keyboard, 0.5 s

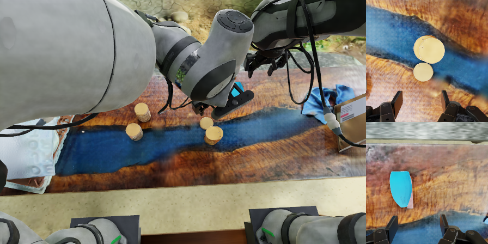R 276 573 454, 5 100 -5, 100 -5 7, 68. L 84 587 321, -2 100 3, -86 0 -51, 64. Camera 720, -1 91 42, 100 1 0

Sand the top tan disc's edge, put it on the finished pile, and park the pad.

R> f1 L> x1
